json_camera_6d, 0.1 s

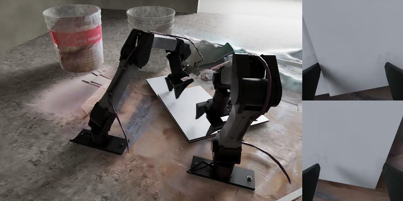R 217 100 911, -5 70 71, 33 69 -65, 87. L 119 -40 1118, 25 85 47, 28 40 -87, 87. Camera 644, 0 -82 -57
{"right": {"position": [0.217, 0.100, 0.911], "rotation": [0.944, -0.199, 0.264, 0.326, 0.687, -0.650], "gripper": 0.087}, "left": {"position": [0.119, -0.040, 1.118], "rotation": [0.928, -0.345, 0.142, 0.282, 0.398, -0.873], "gripper": 0.087}}

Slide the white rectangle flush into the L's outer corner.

{"right": {"position": [0.222, 0.102, 0.891], "rotation": [0.945, -0.188, 0.267, 0.321, 0.686, -0.653], "gripper": 0.087}, "left": {"position": [0.113, -0.063, 1.127], "rotation": [0.925, -0.354, 0.137, 0.282, 0.400, -0.872], "gripper": 0.087}}
